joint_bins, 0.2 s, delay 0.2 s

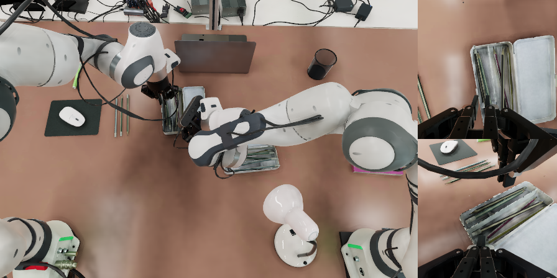R joints 34 53 31 -104 39 199 -62, 422 115 36, 30 61 -74, 91 -42 1, 1. L joints -24 27 -9 -114 5 139 -35, 511 192 82, -2 -2 -100, -2 -100 2, 14. Camera -23 14 965, 39 0 -92, 3 -100 1

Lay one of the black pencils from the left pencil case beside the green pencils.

128 128 128 128 128 128 128 1 128 128 128 127 129 129 127 42
